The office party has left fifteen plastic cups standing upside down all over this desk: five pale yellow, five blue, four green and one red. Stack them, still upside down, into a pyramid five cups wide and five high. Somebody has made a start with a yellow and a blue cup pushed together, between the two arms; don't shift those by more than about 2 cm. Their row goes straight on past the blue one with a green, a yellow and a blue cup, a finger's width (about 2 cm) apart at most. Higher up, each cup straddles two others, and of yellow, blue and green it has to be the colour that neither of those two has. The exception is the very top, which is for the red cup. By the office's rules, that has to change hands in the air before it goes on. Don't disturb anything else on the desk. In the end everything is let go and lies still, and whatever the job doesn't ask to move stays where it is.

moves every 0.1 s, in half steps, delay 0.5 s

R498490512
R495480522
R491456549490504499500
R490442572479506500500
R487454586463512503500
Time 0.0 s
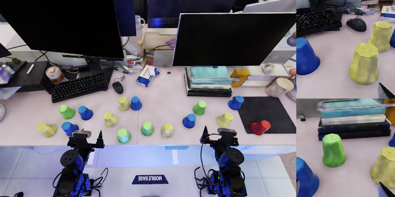C559 R583675313510526596599505488088 L429676309506527596600505493088

R485478587450518505500
R486514577439520508500
R489536566436522509500
R496544547445518508500
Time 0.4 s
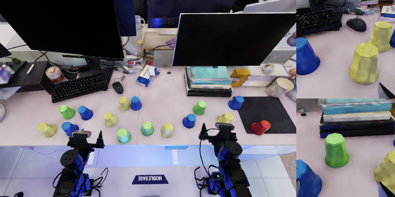C559 R580672319509536593599503489088 L429676309506527596600505493088

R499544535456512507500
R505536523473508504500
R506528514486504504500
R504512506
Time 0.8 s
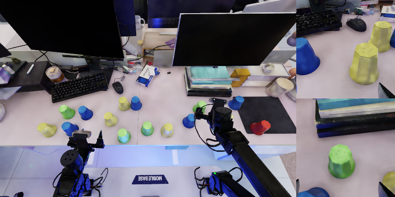C559 R576670338515569571598501478088 L429676309506527596600505493088

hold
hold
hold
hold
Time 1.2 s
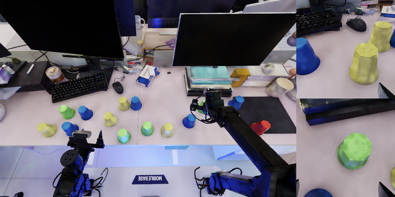C559 R576676343516582555596499473088 L429676309506527596600505493088

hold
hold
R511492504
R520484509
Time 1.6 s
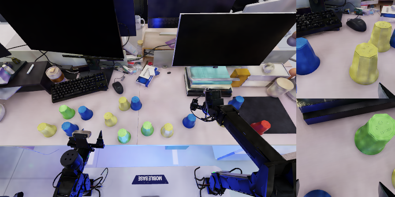C559 R576677344516583554596500473088 L429676309506527596600505493088

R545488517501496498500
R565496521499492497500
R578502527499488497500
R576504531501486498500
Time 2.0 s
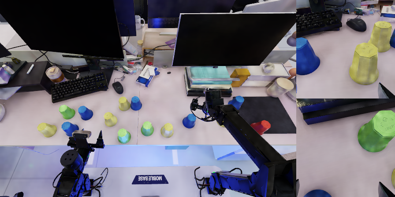C559 R577677344516583554596500472088 L429676309506527596600505493088

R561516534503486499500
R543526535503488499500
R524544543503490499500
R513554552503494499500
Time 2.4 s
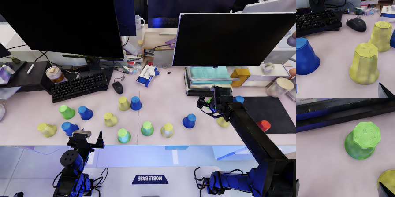C559 R587676347516583553596500472088 L429676309506527596600505493088

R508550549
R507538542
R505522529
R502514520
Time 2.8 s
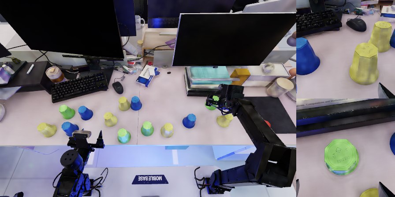C559 R599680352513583553597500477088 L429676309506527596600505493088

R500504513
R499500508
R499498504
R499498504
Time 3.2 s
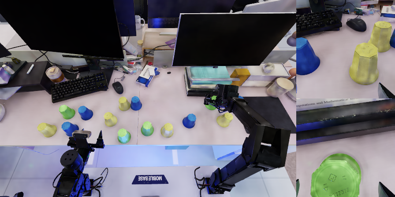C559 R600690360512584553598499478088 L429676309506527596600505493088

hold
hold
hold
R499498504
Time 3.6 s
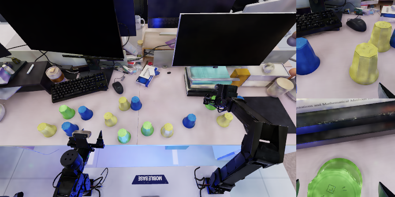C559 R601692361513583554598499478088 L429676309506527596600505493088

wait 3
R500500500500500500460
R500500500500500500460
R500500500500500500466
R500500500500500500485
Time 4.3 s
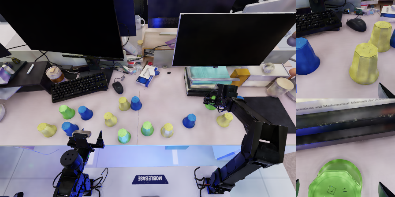C559 R601691362513583554598499479088 L429676309506527596600505493088

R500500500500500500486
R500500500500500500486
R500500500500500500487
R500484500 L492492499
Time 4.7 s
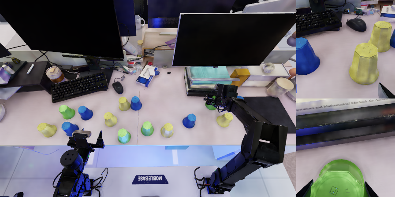C559 R601691362512583555598499479054 L429676309506527596600505493088

R500466500 L483486501
R480442496500492500490 L466472502496496501500
R462424494500486500490 L451460501491494501500
R420436489500472500490 L430462501484486499500
R388454483498462499490 L420470500477480499500
R368474479496454499490 L415482498473472498500
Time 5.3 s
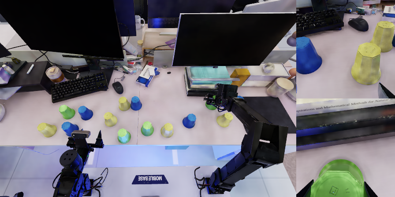C559 R601690362512583554598499479054 L427676309504527596600504495088

R366484478498452499490 L411488497474468496500
R366492478498454499490 L408498498475464494500
R366498478498454499490 L404500497475462494500
R366504480498454499490 L404504497475460492500
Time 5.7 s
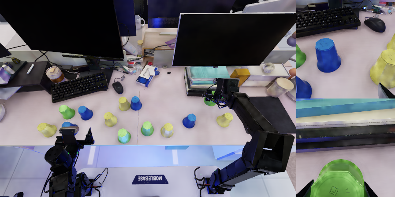C559 R591678361506582557600499491054 L415670309494536593600503505088

R367504483500452500490 L404506497476458490500
R366508485500452500490 L408510498477458486500
R368508487500454500490 L408512498478458484500
R367510489500456500490 L416516499478462483500
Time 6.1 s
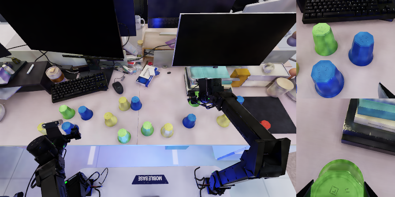C559 R565675358489583555598499521054 L398668308476552582596502527088

R369512490500456500490 L425518497478464483500
R389512492500462500490 L441520500482472484500
R409512496500470500490 L453522502485480487500
R441510502500482500490 L472518504492488491500
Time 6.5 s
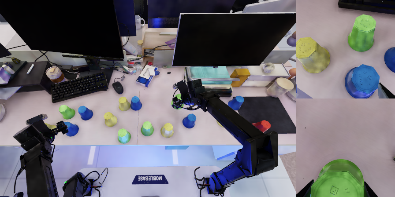C559 R536677354471583548584499554054 L378670309460569561584501554088

R461510504500490500490 L484514503497494497500
R482504503 L493504502
R494500500 L493498502
R498496499 L496496501
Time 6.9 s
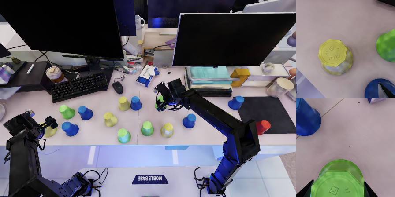C559 R514679353460583540569499573054 L366674310459580544573500568088

L496494499
L496494499
L498494499
L497494501
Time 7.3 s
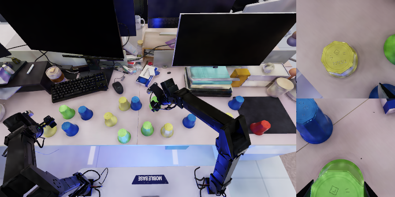C559 R509681354458583538566499575054 L364677310459581542572500570088

L497494501
L498494499
L498496499
L498496499
L498496499
L498496499
R489500507 L494502504
R481502515 L489510507
R467514525 L482528515
R458526533 L474542521
R466536529 L474548523
R479544521 L474544523
R491540514 L479534521
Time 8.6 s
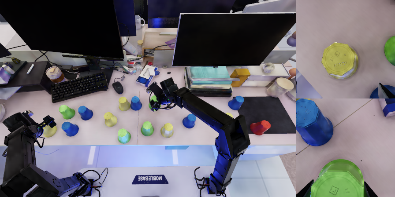C559 R508680355458582538565498576054 L364677310459581542571500570088

R495532509 L484528516
R498522506 L490516512
R501520504 L494510506
R501514504 L497504503
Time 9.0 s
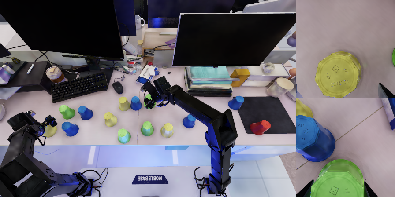C559 R501684359457583537564499577054 L359685314459582541571500570088

R503508503
R503508503
R503506503
R503506503
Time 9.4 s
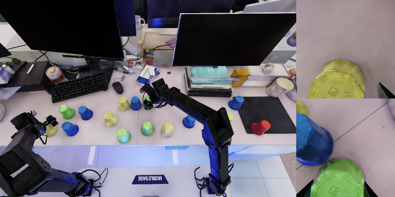C559 R499689360457583537564499577054 L357690317459581541571500570088

R503506503
R503506503
R503506503
R503506503
R501506503
R502504501
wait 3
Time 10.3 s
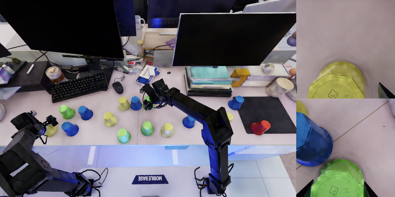C559 R499690361458583537564499577054 L356690317459581541571500570088

hold
R501500503500500500518 L500500500500500500460
R500500500500500500518 L500500500500500500460
R500500500500500500513 L500500500500500500466
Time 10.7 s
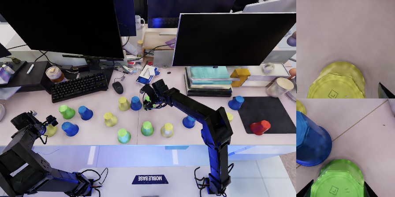C559 R499691361458583537565499576054 L356690317459581541571500570088

L500500500500500500486
L502500501500500500487
L500500500500500500487
hold
R506490496 L500484500
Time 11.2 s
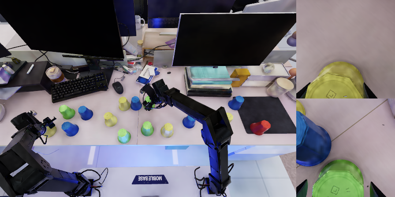C559 R500691361458583537565499576069 L356690317459581541571500570054

R512478489 L500468500
R526458479 L522430505500506500490
R536440474 L542404507500512500490
R560446464500510500500 L577398516499524497490
R577460457499518502500 L603410520497534497490
R598476456501530503500 L623426522495538496490
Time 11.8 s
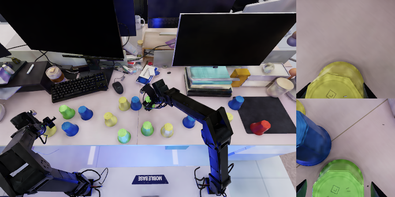C559 R500690360458583537565499576071 L356688317459581542571500570054

R607482461505538504500 L627436522497540497490
R612486464507542504500 L629450522497540497490
R612488466507542504500 L631460523496540499490
R610492466507542504500 L635470524496540499490
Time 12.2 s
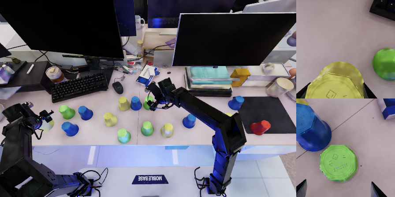C559 R510680353460583540569499572071 L367668321463580548580500560054

R610494464507542504500 L635476524498538499490
R612494464507544504500 L635484524498536499490
R612494464506544502500 L633490524498536499490
R613494463506542502500 L633496526498536499490
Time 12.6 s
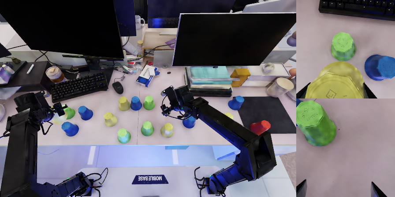C559 R529678346468581549583499555071 L389658327477580555592500540054

R613496461506542500500 L633502526498536499490
R614500459504542499500 L634506528499534502490
R615502457504542499500 L633506532502534501490
R613502456504542499500 L632508534502534501490
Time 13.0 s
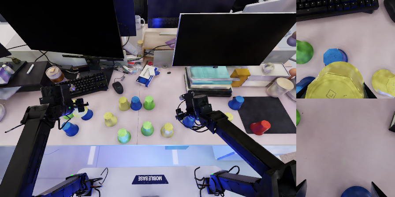C559 R550677339482578560595499531071 L416653333493581559599500512054

R613500456503540499500 L634508534502536501490
R608502459503538499500 L632512534502534501490
R601504461503536499500 L629514535503534499490
R582508472503528499500 L611512533503530499490
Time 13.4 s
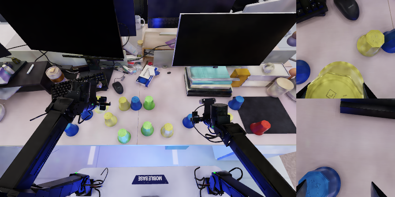C559 R572676332499575566600499503071 L442654338508582557599500486054

R568508484503522499500 L593510530503526499490
R543510497503512499500 L560508523502516501490
R525512506 L537506516500510500490
R510508507 L516502509
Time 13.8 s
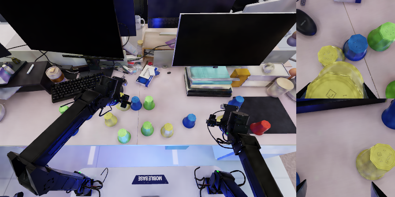C559 R597676323520573566596499471071 L471658346522582553592500461054

R503502503 L506498502
hold
hold
hold
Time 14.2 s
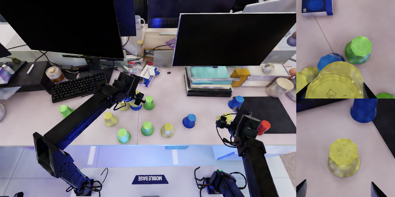C559 R606678322528572564592500461071 L484660351528581551587500451054

hold
hold
hold
hold
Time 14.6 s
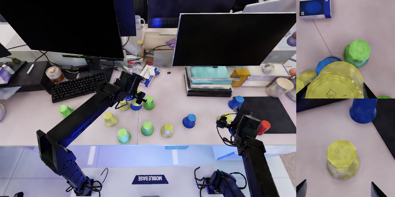C559 R607678322528572564592500461071 L485660352529581551587500450054

hold
R504506508500500500517 L505502510
R506512513500500500517 L513502519
R511526525500500500509 L523514535
R516538535 L530524543
R519540540 L524536535
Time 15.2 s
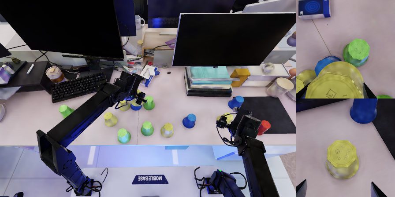C559 R607678322527572564592499461071 L485660351529581550586500450054

R518534542 L517540524
R514526536 L510534516
R512520529 L504532508
R510510522 L501524504
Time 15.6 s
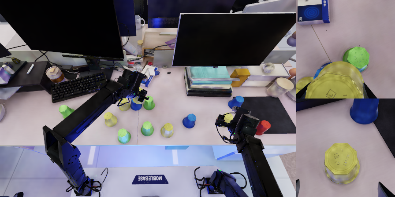C559 R608682325527572563592499461087 L488661356529581550586500450054

R508504515 L501516504
R504500508 L501510503
R503498505 L499508502
L499506502
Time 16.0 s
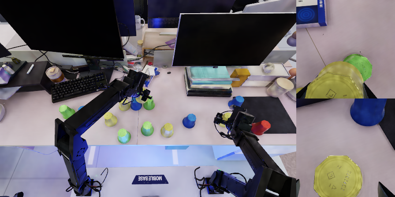C559 R611691332527573563592499462087 L491668360529582550586500449054

L499506502
L499506502
L499506502
L499504502
